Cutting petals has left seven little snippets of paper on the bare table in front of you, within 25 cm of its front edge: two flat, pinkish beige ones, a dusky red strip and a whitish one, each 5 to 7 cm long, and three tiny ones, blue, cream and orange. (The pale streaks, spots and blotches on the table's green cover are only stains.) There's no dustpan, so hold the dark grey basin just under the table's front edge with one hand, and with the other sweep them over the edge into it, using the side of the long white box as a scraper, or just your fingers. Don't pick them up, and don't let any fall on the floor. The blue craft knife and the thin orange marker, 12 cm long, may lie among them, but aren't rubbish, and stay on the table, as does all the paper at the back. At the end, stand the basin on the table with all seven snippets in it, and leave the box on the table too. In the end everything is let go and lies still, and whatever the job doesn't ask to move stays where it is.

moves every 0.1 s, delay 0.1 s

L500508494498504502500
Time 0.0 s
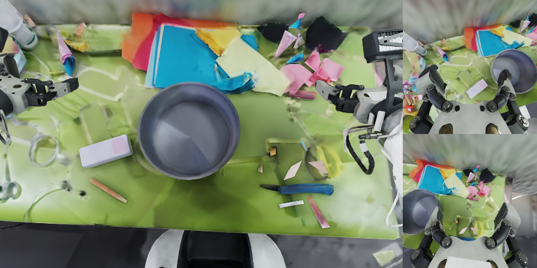C573 R566616311490556582599501512121e616622208 L424615316527558577595498469121e393622204

L499517488496508504500
L496532479492514508490e480481480
L495542472490518510490e474473477
L492549468488520512486
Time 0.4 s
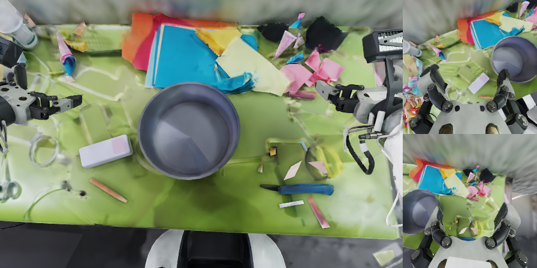C573 R566616311490556582599501512121e616622208 L425623310534565568589502454115e389619200

L493550467488520512491
L494549467488520512487
L495549466488521512491e481470495
L497549471488521512489e479467504
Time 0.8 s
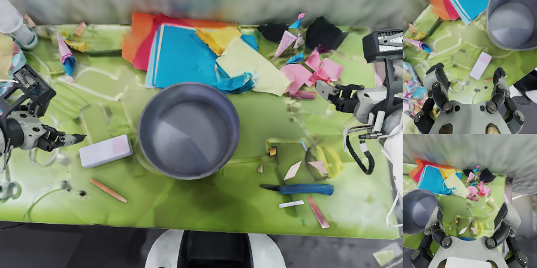C573 R566616311490556582599501512121e616622208 L423642297538580546570507429100e383610195

L498551474487521513493
L504549485488520511500
L509545497490519510500
L509535503493514508500e503500535
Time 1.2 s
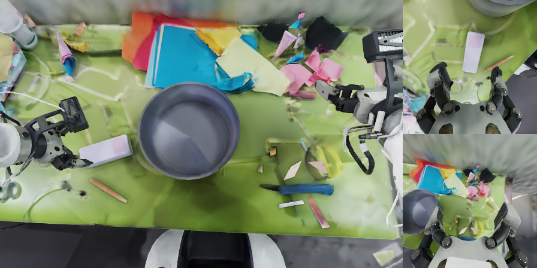C573 R566616311490556582599501512121e616622208 L423662288534592520545503411091e378603200

L510525504495510505500e503499529
L502512503497506504500
L501503502
hold
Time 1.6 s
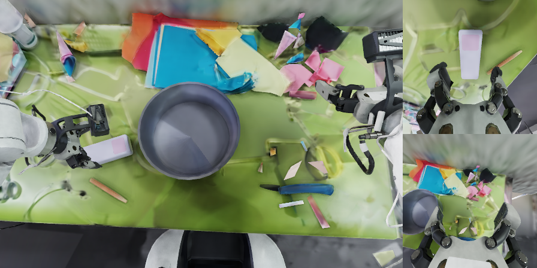C573 R566616311490556582599501512121e616622208 L426670289529595510533500406091e380603210

hold
hold
L502508500
L504516500500501500500
L507525500500502500500
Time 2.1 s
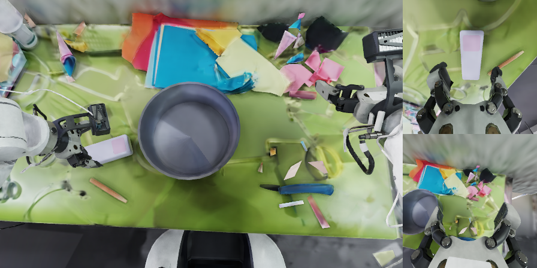C573 R566616311490556582599501512121e616622208 L426672290529595510533500405091e380604210

L508529499500502499500e505506505
L507524497e501500506
L501515499499501501500
L500507501499501501460
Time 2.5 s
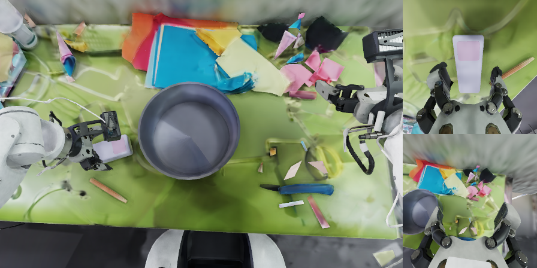C573 R566616311490556582599501512121e616622208 L429681289530595510530500405091e382607211

L501503501500501500460
L500501500500500500460e496492503
L500501500500500500460e496492503
L499501499500500501460
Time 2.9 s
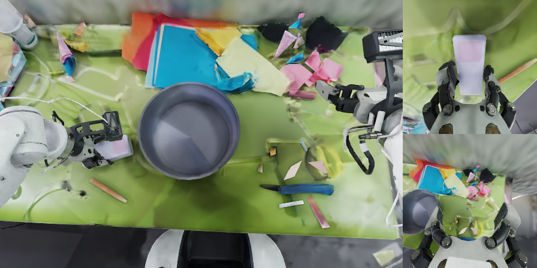C573 R566616311490556582599501512121e616622208 L430682290530595509530500404061e382607213

L499501499500500500460
hold
hold
hold
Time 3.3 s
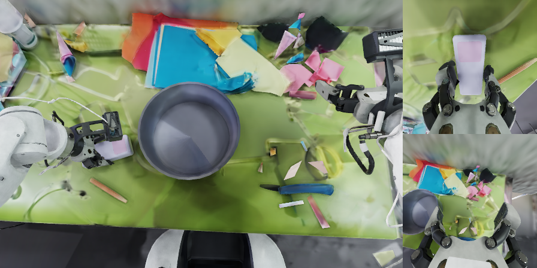C573 R566616311490556582599501512121e616622208 L430682290530595509529500404061e381606213

L501489495
L503477491
L514475476
L522481463501499500490
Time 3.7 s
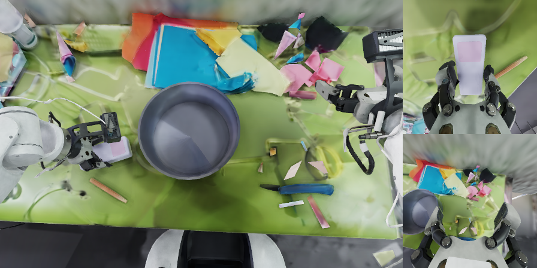C573 R566616311490556582599501512121e616622208 L430677286530595509530500405061e379602211

L531490449500499500490
L534495445
L538497444499500499490
L541498446499499499490
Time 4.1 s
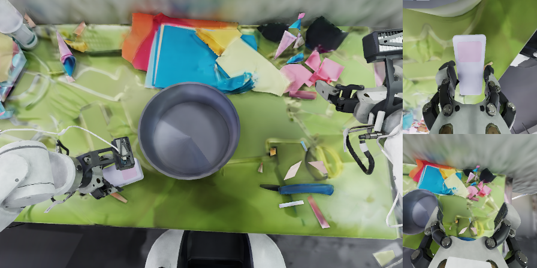C573 R566616311490556582599501512121e616622208 L442674268529595511533501406061e375595204

L548498455499499499490
L556498461499499499490
L564497475
L569495485500499497490
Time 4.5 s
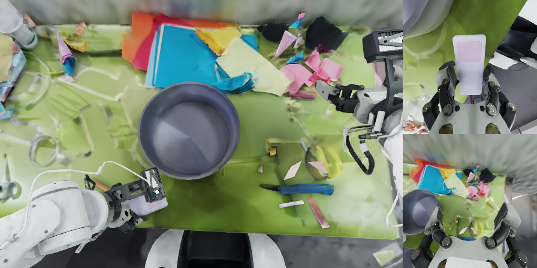C573 R566616311490556582599501512121e616622208 L460674252526596511536500407061e379603202

L570495494501498497490e546555524
L570496496501499497490e549545532
L567500502501500498490
L567502505500499498490
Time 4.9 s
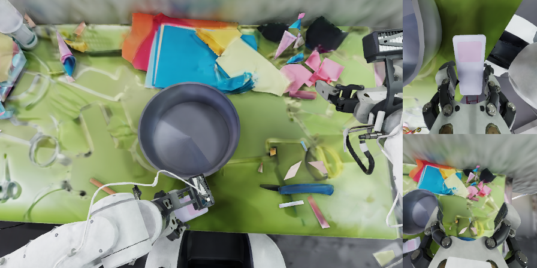C573 R566616311490556582599501512121e616622208 L486674249527595512539500408061e397624210

L562506508e545512550
L554508511502500500490e543506544
L535515510
L520520506
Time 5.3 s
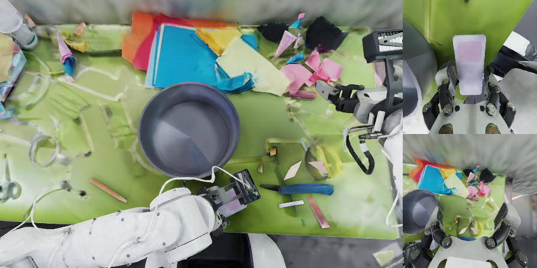C573 R566616311490556582599501512121e616622208 L508677252529595513541500409061e414631225

L507517503
L503510501e498492514
L501504500e496492514
L498501504
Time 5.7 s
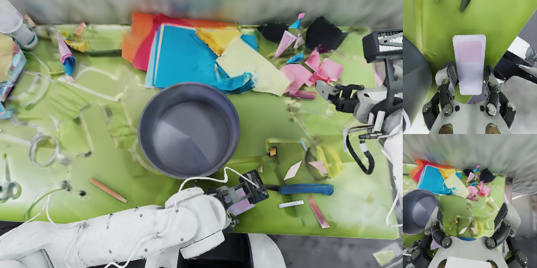C573 R566616311490556582599501512121e616622208 L512682252529595512541499409061e418631228

L499501502
L499501502
L499501502
L499501502
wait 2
L499501501500499500524
L499501501500499500524
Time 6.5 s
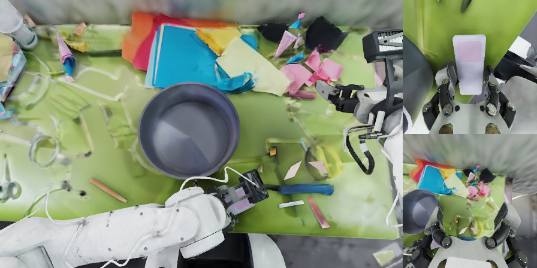C573 R566616311490556582599501512121e616622208 L512683252529595513541500409062e417630229

L499500501500500500521
L500499500500500500505
hold
hold
